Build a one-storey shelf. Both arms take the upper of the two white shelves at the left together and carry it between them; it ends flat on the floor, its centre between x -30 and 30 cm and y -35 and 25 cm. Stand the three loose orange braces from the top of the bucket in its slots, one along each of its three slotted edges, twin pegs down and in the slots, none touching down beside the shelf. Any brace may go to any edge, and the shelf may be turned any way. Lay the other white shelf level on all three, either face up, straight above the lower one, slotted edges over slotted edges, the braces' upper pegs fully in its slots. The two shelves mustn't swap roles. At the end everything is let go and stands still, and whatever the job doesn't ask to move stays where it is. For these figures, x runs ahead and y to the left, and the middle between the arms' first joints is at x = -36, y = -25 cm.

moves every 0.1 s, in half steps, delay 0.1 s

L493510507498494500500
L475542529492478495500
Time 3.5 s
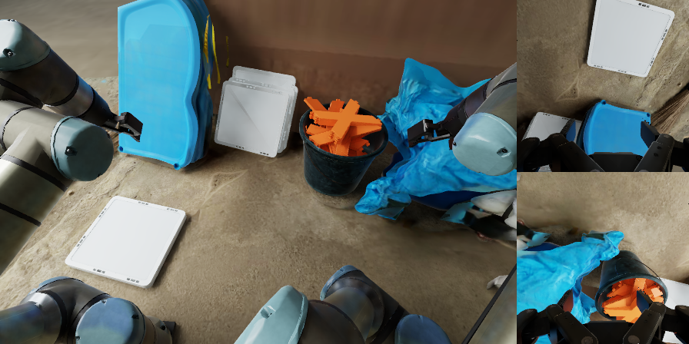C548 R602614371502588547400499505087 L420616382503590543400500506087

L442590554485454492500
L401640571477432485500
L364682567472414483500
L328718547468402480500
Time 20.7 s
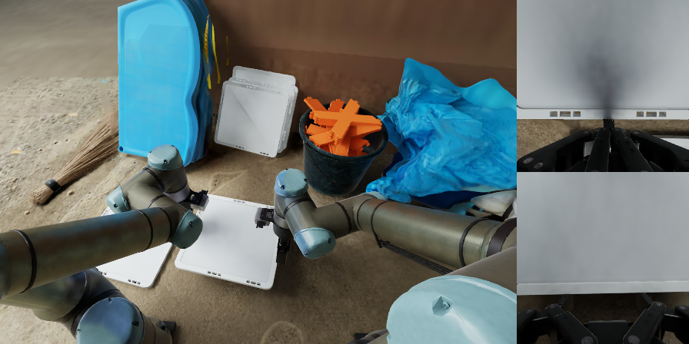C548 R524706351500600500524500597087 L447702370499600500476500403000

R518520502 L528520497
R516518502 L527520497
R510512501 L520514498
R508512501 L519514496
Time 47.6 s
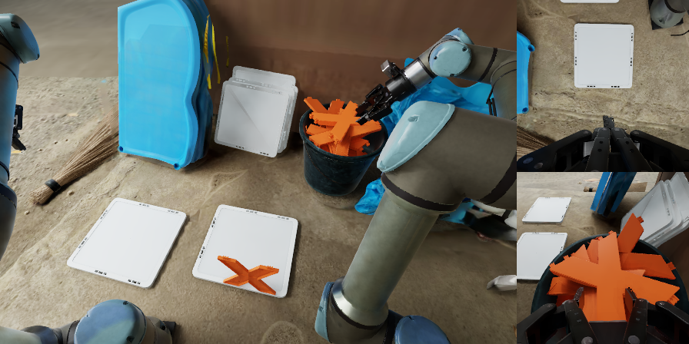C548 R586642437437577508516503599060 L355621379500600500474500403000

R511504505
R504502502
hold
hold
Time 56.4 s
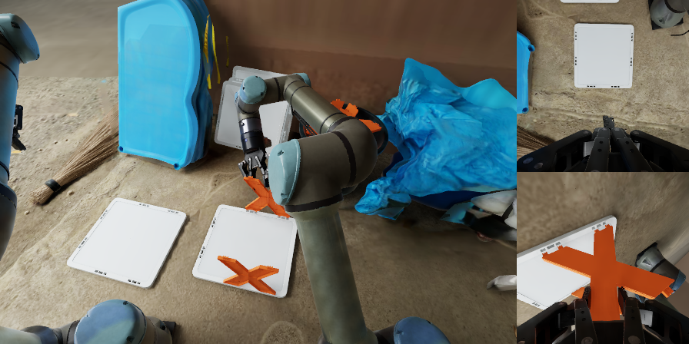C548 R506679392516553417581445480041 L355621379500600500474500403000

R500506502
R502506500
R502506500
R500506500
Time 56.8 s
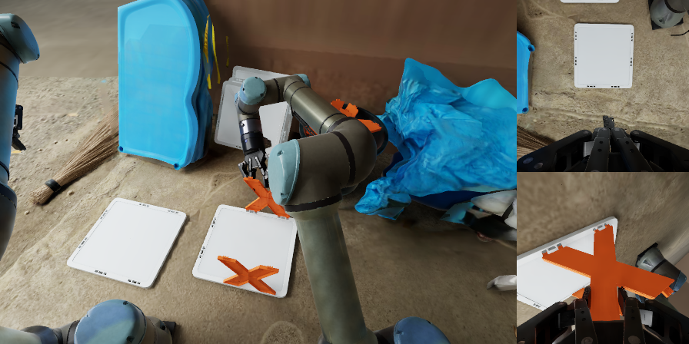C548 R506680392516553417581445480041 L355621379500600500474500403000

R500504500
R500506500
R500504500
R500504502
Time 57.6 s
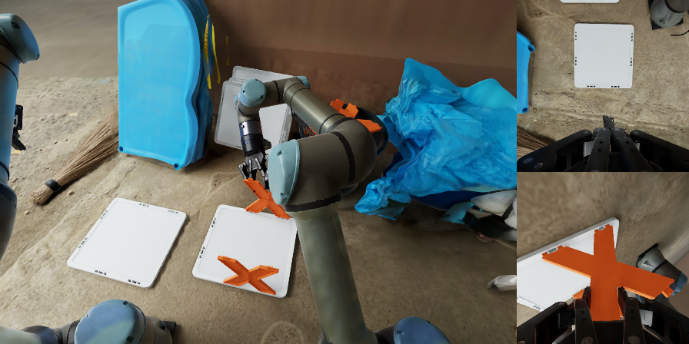C548 R506681392516554417581445480041 L355621379500600500474500403000

R500504500
R500506500
R500506500
R500504500
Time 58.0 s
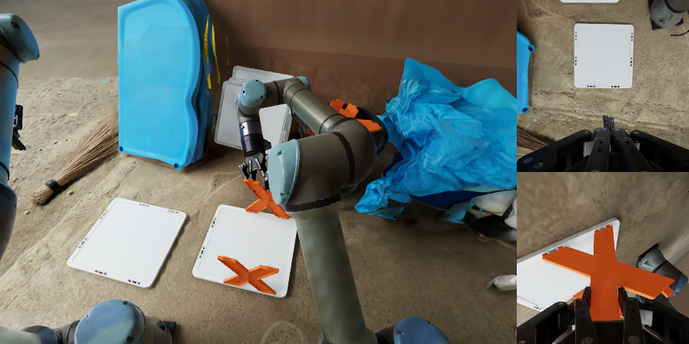C548 R506682392516554417581445480041 L355621379500600500474500403000

R500504498
R500504498
R500506498
R498504498
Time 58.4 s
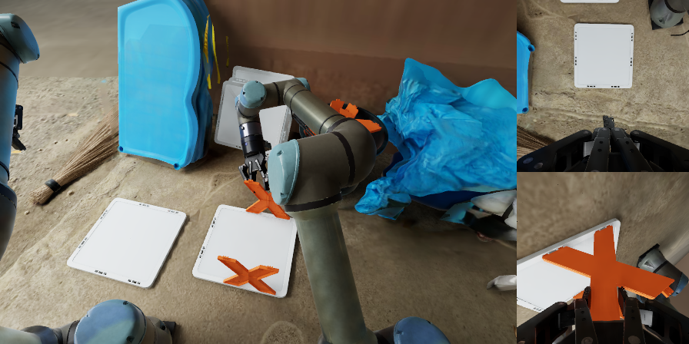C548 R506683392516553417581445480041 L355621379500600500474500403000

hold
R498502500
hold
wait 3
R500500500500500500519
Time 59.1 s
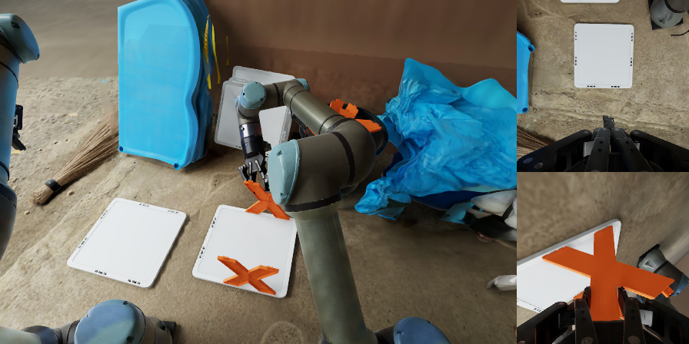C548 R506683391516554417581445480041 L355621379500600500474500403000

R500500500500500500519
R500500500500500500519
R500500500500500500509
hold
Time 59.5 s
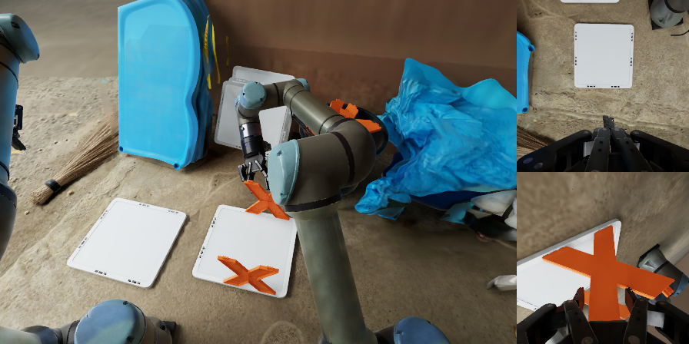C548 R506683391516554417581445480060 L355621379500600500474500403000

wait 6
R499494510
R496486518
R500470536507490509500
R507458549516478520500
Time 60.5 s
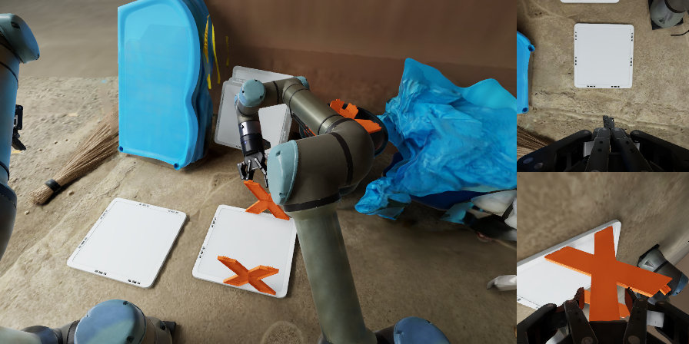C548 R505681394516554418582446480059 L355621379500600500474500403000

R532438560521468527500
R552422560523468527500
R576412555523470527500
R585414550523470527500
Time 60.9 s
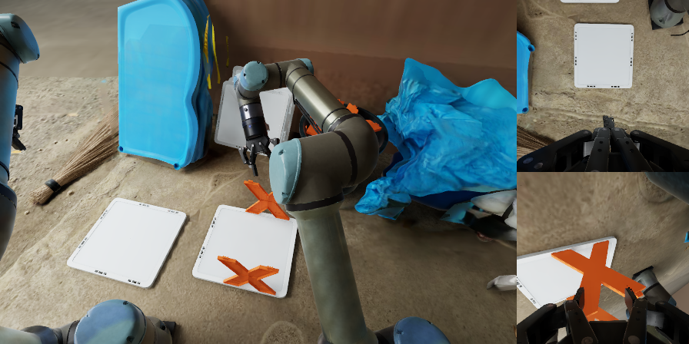C548 R512669405521568429592462491059 L355621379500600500474500403000

R590416542523470527500
R590420540521468527500
R592418539521470527500
R592418539521468527500
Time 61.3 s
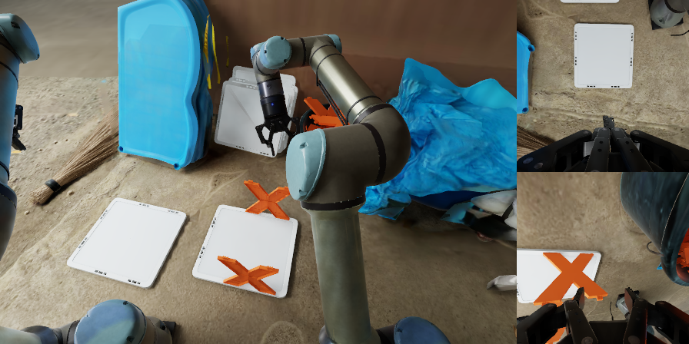C548 R528655412521580444598479506059 L355621379500600500474500403000

R593418537523470527500
R593420537523468527500
R593420535523470527500
R593420535521470527500
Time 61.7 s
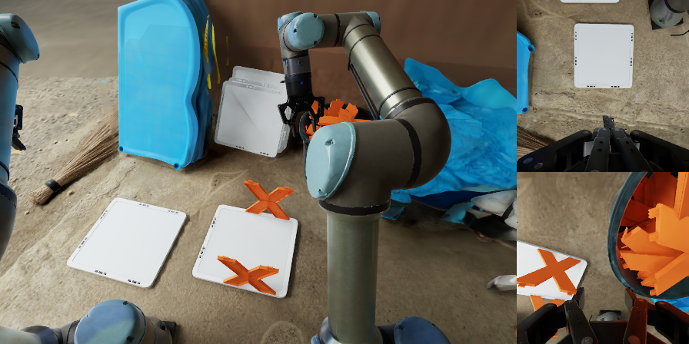C548 R544641419516590459597493523059 L355621379500600500474500403000

R591420534521470527500
R591420536521470527500
R591418536523470527500
R593418537523470527500
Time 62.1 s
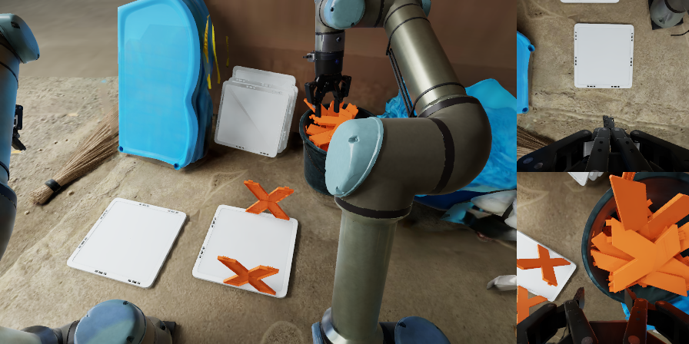C548 R560627426506596474591505541059 L355621379500600500474500403000

R560446523516480516500
R527474509507492507500
R500496498
hold
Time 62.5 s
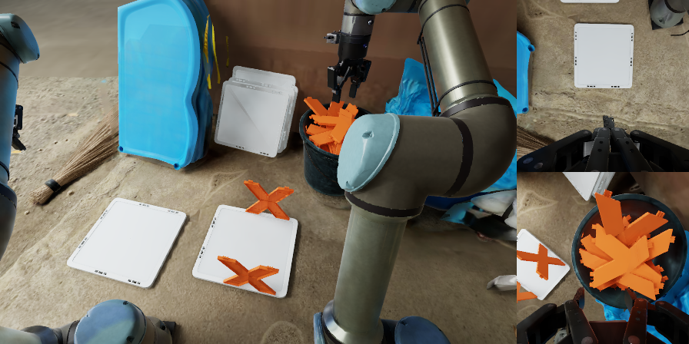C548 R568621429501598480587509549059 L355621379500600500474500403000

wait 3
R502500500500498502500
R504506500499494506500
R508514503501490510500
R509524505500486516500
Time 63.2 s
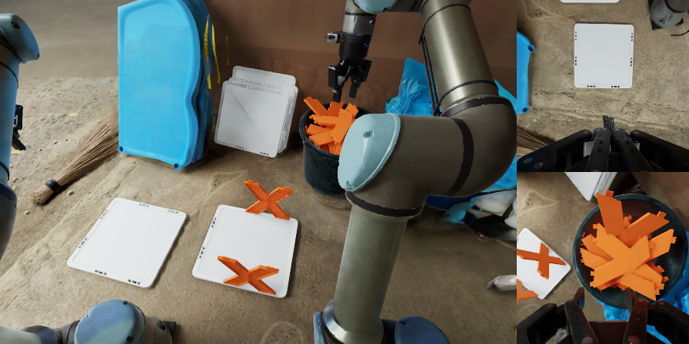C548 R568622429499598480585511551059 L355621379500600500474500403000

R513530508502482522500
R515534508503476527500
R519540508507472531500
R521538510510470533500
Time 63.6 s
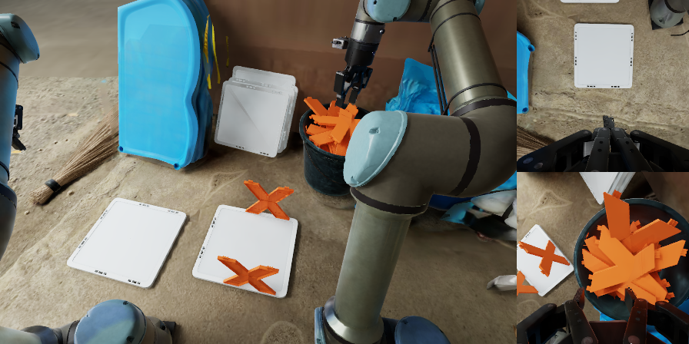C548 R571628430487597481575523562059 L355621379500600500474500403000

R525540513514470536500
R525540513518468536500
R527540513522468537500
R529536513524468537500
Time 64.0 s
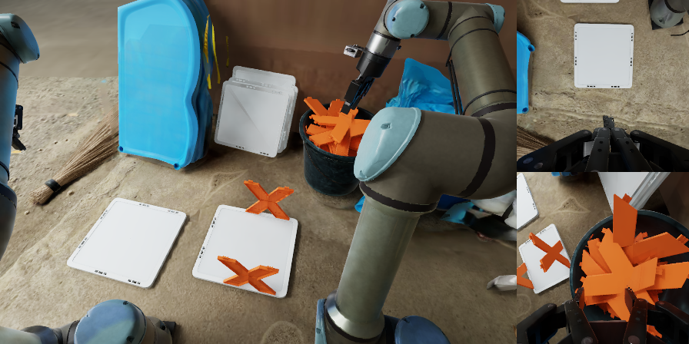C548 R575635432468594486554530578059 L355621379500600500474500403000

R531534514528468535500
R531530514531470532500
R531528512533472530500
R531524512533476526500
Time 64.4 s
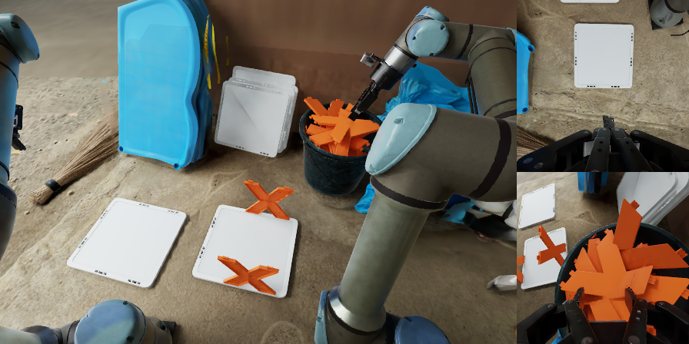C548 R580641435451587495533524591059 L355621379500600500474500403000

R531520512534478524500
R527516511532482520500
R525512509528486515500
R522510504525490511500
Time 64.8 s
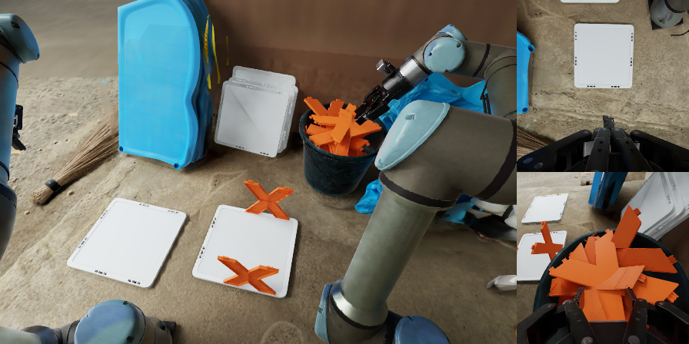C548 R585644437439579505519509598059 L355621379500600500474500403000

R518506504519492508500
R510504503511494505500
R504502502506498503500
R500504498
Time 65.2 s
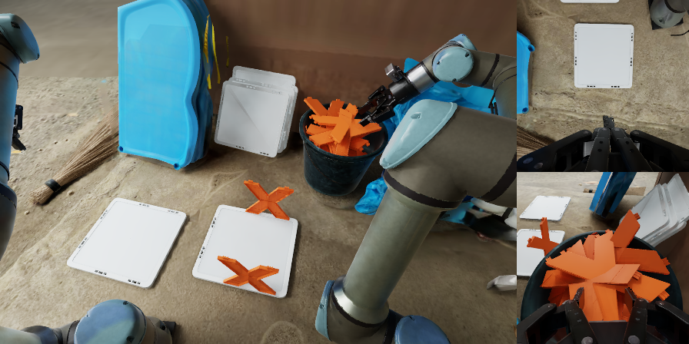C548 R588645437436577509515500599059 L355621379500600500474500403000

hold
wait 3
R500502500
R500504500
R500506500
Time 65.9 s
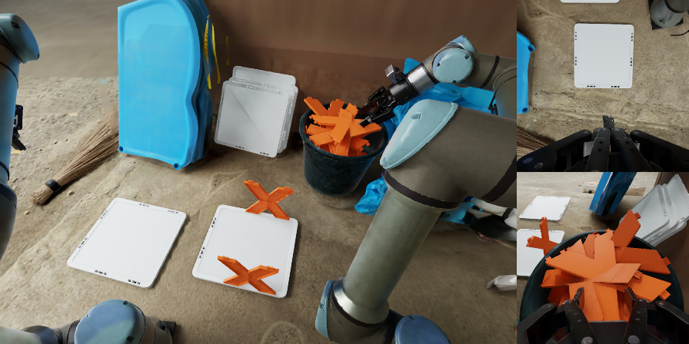C548 R588645437436576510515500599059 L355621379500600500474500403000

R500508500
R500508502
R500506502
R500506502
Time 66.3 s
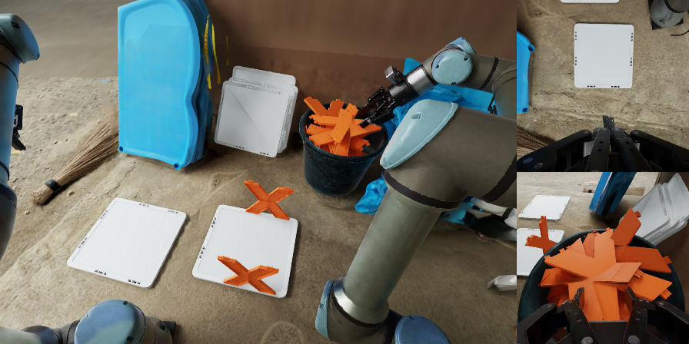C548 R588646437436576510515500599059 L355621379500600500474500403000

R500508500
R500510500
R500510500
R500506500
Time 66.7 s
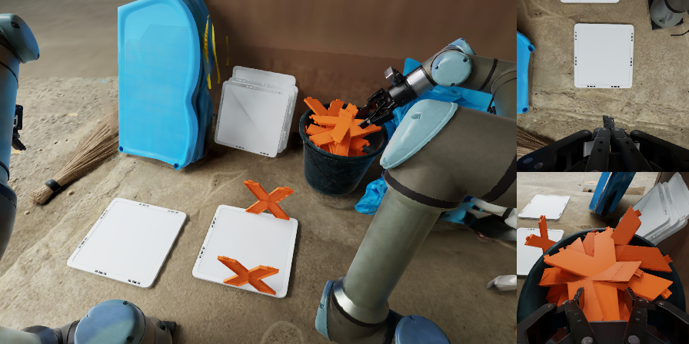C548 R588647437436576510515500599059 L355621379500600500474500403000

R500508500
R500508500
R500508500
R500506500
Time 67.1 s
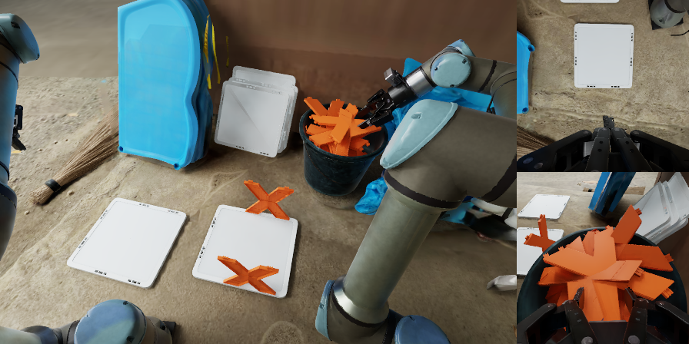C548 R588648437436576510515500599059 L355621379500600500474500403000

R500506500
R500504502498500500467
R500504502498500500467
R500502502500500500468
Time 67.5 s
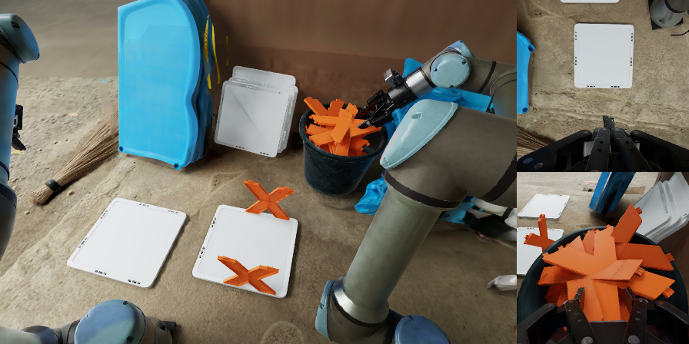C548 R588648437436577509515501599041 L355621379500600500474500403000

R498500500500498500485
R498500500500498500485
R500500498498500500485
hold
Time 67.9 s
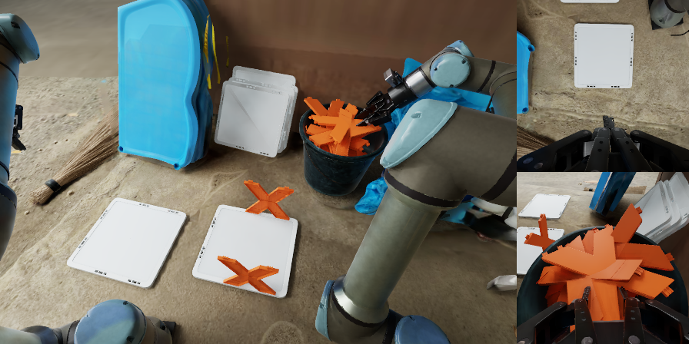C548 R588648437436576509515500599041 L355621379500600500474500403000

hold
hold
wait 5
R500488500
R500476500
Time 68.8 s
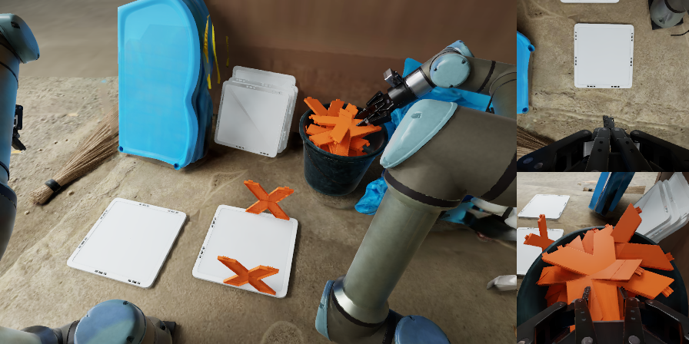C548 R588648437436576509515501599041 L355621379500600500474500403000

R496450498502504484490
R494434495504510468490
R472414485507514456490
R455412475505514456490
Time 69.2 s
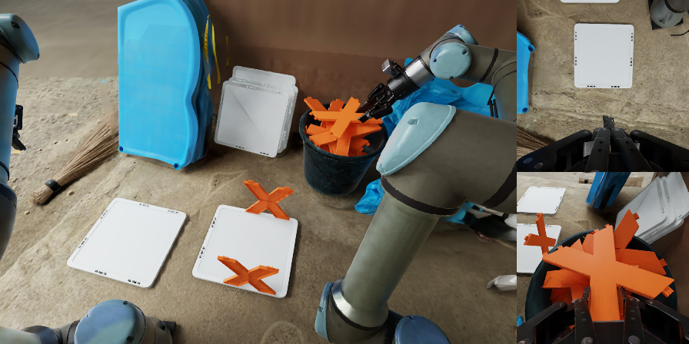C548 R587638437449585513520497598041 L355621379500600500474500403000

R432414462505514456490
R428420458505514456490
R421426455505514456490
R421428455505514456490
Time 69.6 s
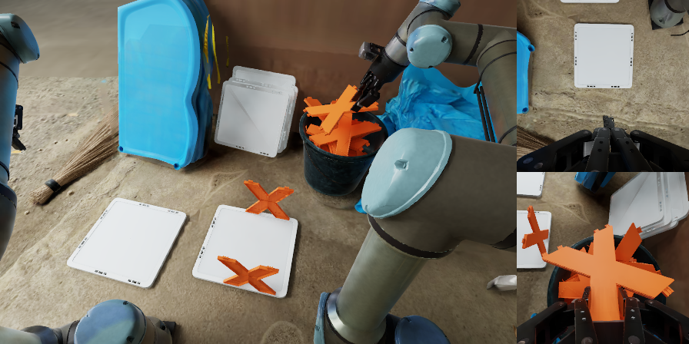C548 R574624429475595519526488596041 L355621379500600500474500403000

R419430455505514456490
R421428453505514456490
R419428453505514456490
R419428453505514456490
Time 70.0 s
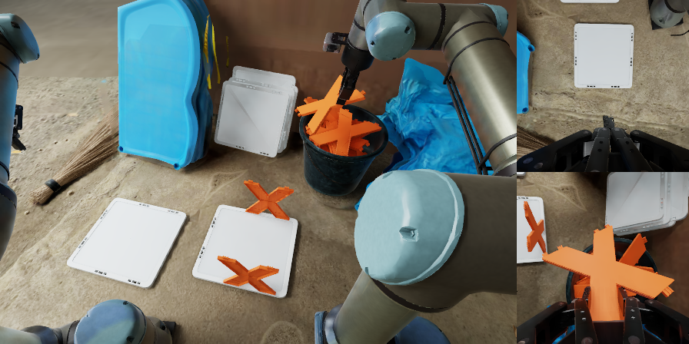C548 R560612421504597522530478593041 L355621379500600500474500403000

R417430452505514456490
R417430452505514456490
R417434452505514456490
R419432453505512456490
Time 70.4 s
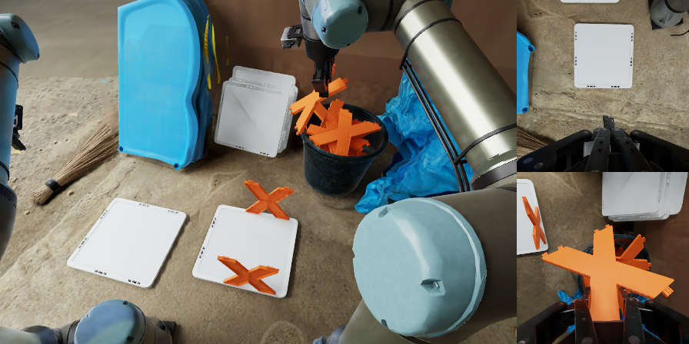C548 R545600412533592523531467589041 L355621379500600500474500403000

R417432452505512458490
R417432454505514458490
R445456472503510472490
R475482489502504486490
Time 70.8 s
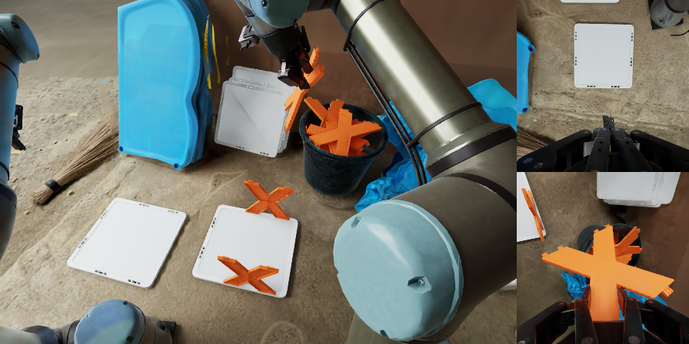C548 R531588404556580522528457586041 L355621379500600500474500403000

hold
hold
hold
hold
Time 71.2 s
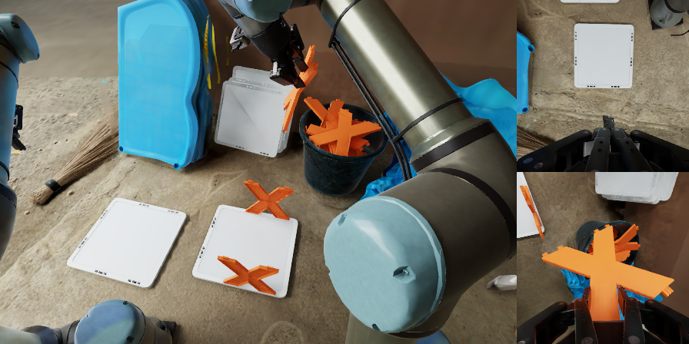C548 R531588404557579522527457586041 L355621379500600500474500403000

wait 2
R490506501
R464532502498502500490
R425570502496504498490
R388614497492506495490
R357646484491508491490
R337674468492510485490
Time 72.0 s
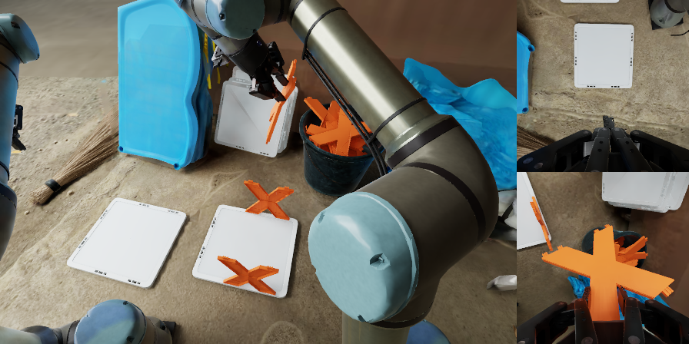C548 R514605403559579518529459586041 L355621379500600500474500403000

R323690446494510481490
R324702422496508477490
R332704401501508476490
R352700385503506474490
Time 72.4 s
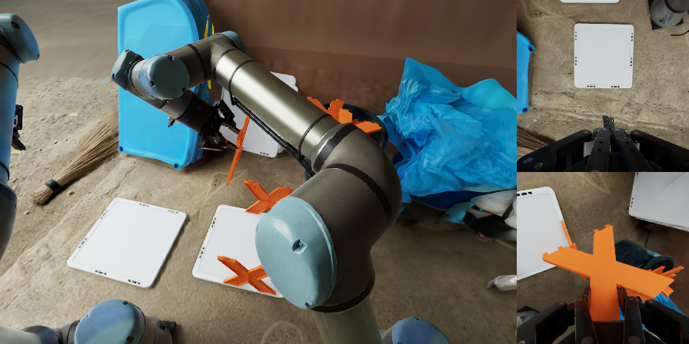C548 R482639391570571512528457586041 L355621379500600500474500403000

R373686379507504475490
R397668380509502475490
R420642390511502477490
R446608411508500481490
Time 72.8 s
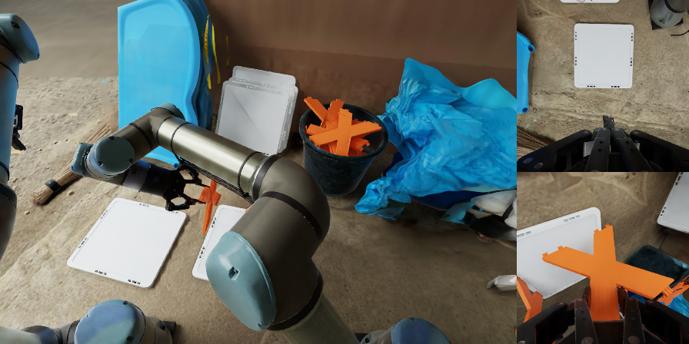C548 R462670370580558514523448582041 L355621379500600500474500403000

R470568442505500489490
R489534473
R499512494
R500506498
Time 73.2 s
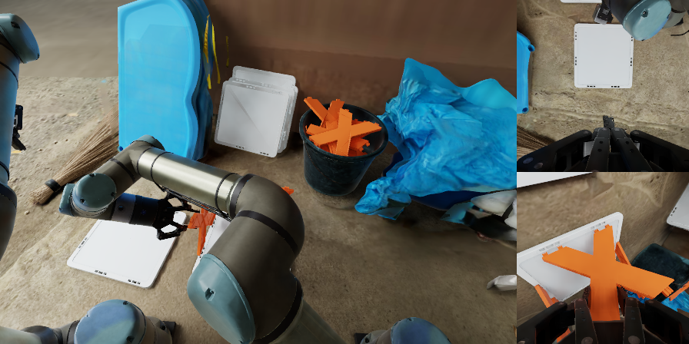C548 R458678363583554516520445581041 L355621379500600500474500403000

R500506498
R500504498
R500504498
hold
hold
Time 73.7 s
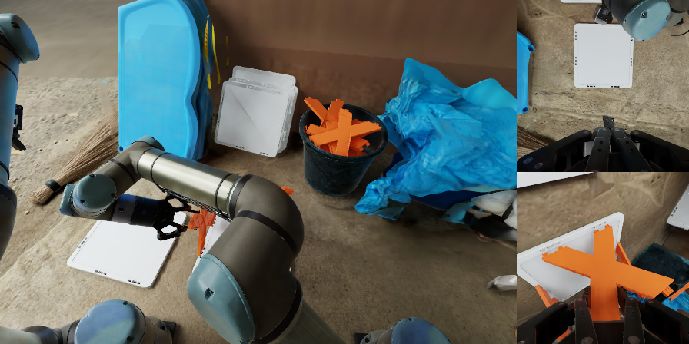C548 R458678363583554516520445581041 L355621379500600500474500403000

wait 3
R500502502
R500504502
R498506502
R498504502
R500504502
R500504502
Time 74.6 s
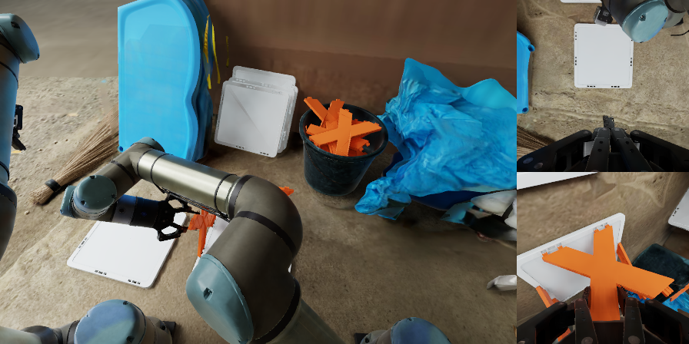C548 R458679363583554516520445581041 L355621379500600500474500403000

R500504500
R500504500
R500506500
R500504500
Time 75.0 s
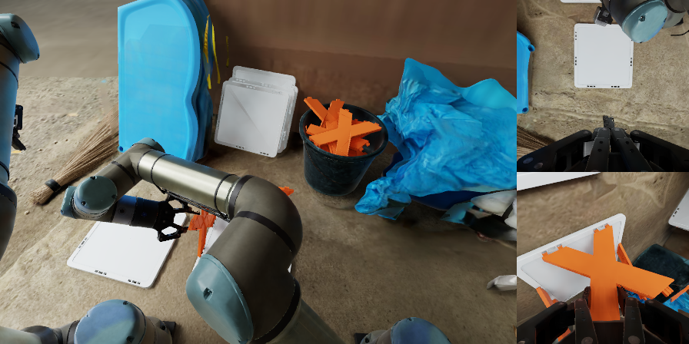C548 R458680363583554516520445581041 L355621379500600500474500403000

R500504500
R500504500
hold
R500504500
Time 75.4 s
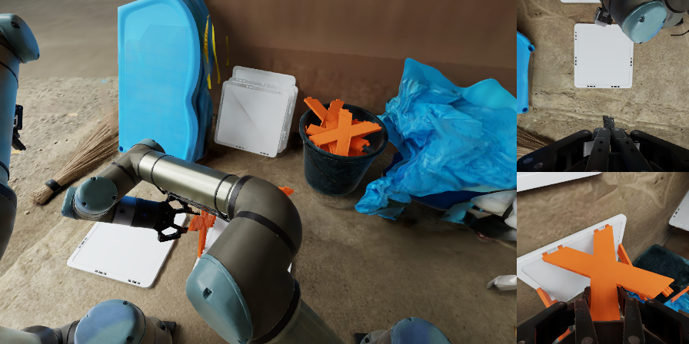C548 R458681363583554516520445581041 L355621379500600500474500403000

R500506500
R500506500
R500504500
R502504500
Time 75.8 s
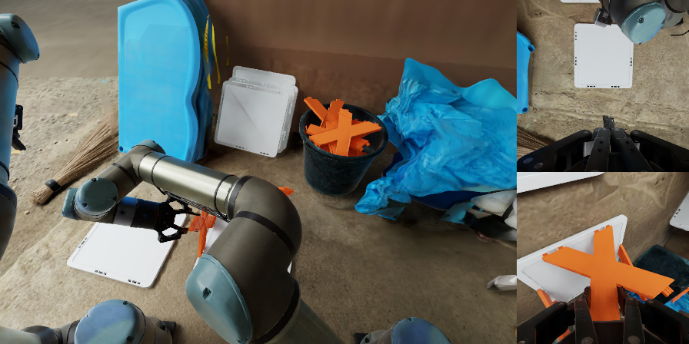C548 R458681363583554516520445581041 L355621379500600500474500403000

R502504500
R502504500
R502502500
R502502500
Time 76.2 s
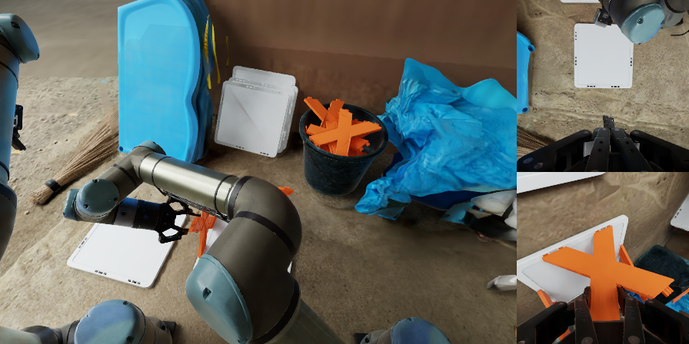C548 R459682363583554516520445581041 L355621379500600500474500403000

R502502502
hold
R500502502
R500500500
hold
R500498500
R500496500
R500496500
R500496500500500500519
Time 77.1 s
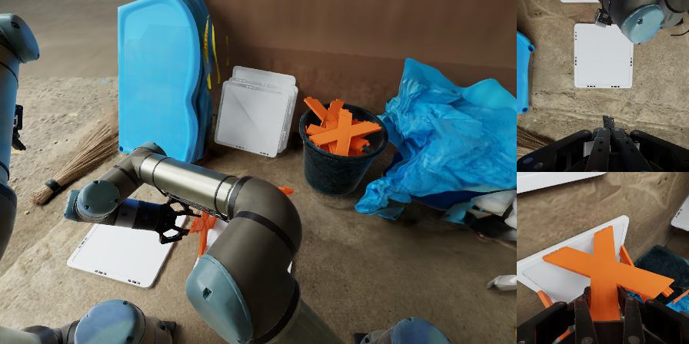C548 R459683363583554516520445581041 L355621379500600500474500403000

R500496500500500500519
R500496500500500500519
R498498500500500500510
hold
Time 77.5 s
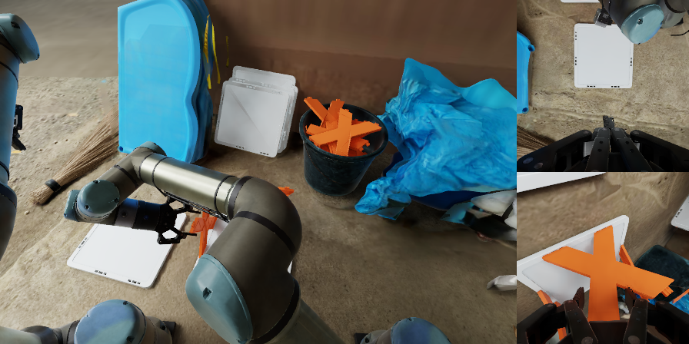C548 R459683363583554516520445581060 L355621379500600500474500403000

hold
hold
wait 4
R492492499
R482486496
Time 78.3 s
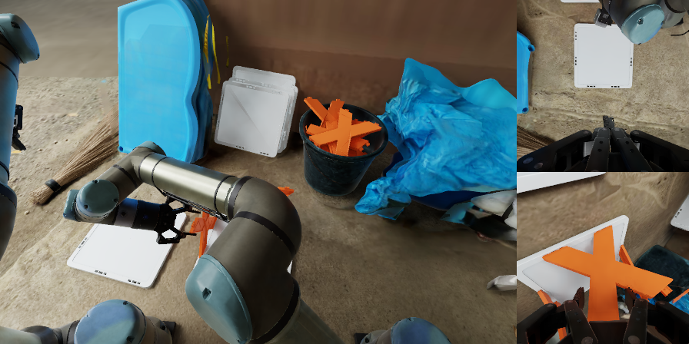C548 R458682363583553516520445581060 L355621379500600500474500403000

R460472494496496516528
R445464490490492531528
R445462492485490545527
R455466491485490545514
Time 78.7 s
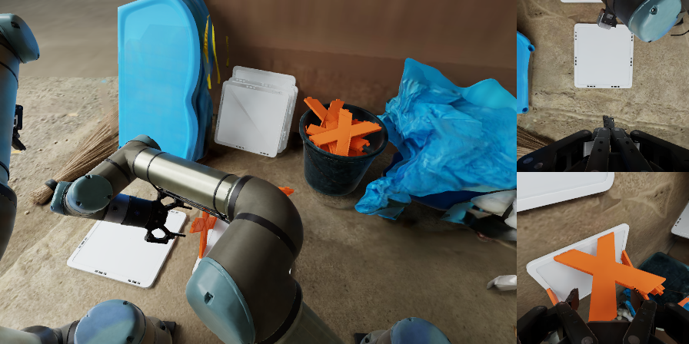C548 R450677361574566516524453585087 L355621379500600500474500403000

R478482496491494527500
R492488501497496512500
R502496504
R502498502
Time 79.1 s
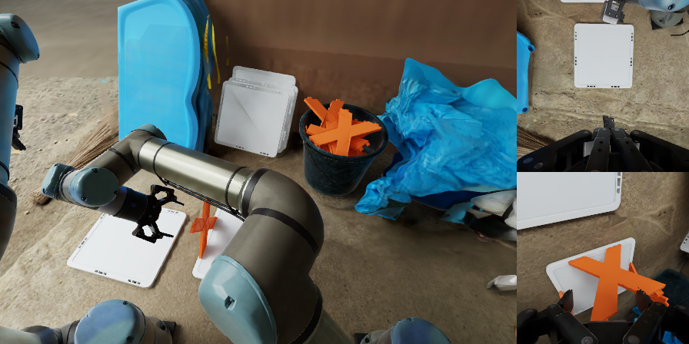C548 R447675360565575515527460587087 L355621379500600500474500403000

hold
R502496502
R500496502
hold
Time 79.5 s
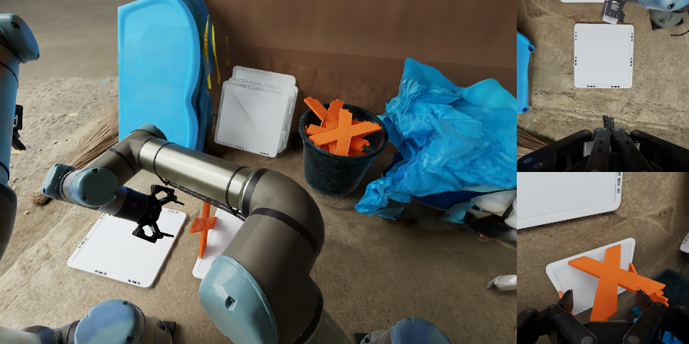C548 R447675360565575515527459587087 L355621379500600500474500403000

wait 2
R498504502
R496518502497502506500
R492538499494502513500
R488562497488502521500
R484574496487500527500
